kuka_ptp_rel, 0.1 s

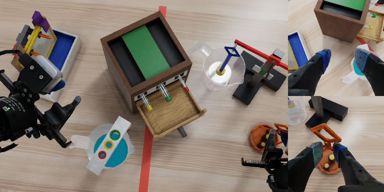R joints -17 32 -3 82 31 3 -3, 306 -269 94, 87 3 -49, 4 -100 1, 14. L joints 2 -37 -5 120 -49 -21 67, 296 142 230, 58 -46 -67, -61 -79 1, 35. Camera 132 -12 818, 28 4 -96, 13 -99 0

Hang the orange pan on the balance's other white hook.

R: PTP_REL {A1 0.03, A2 0.05, A3 0.01, A4 -0.05, A5 0.06, A6 0.14, A7 0.16}
R: GRIP(2.9)
L: GRIP(35.4)
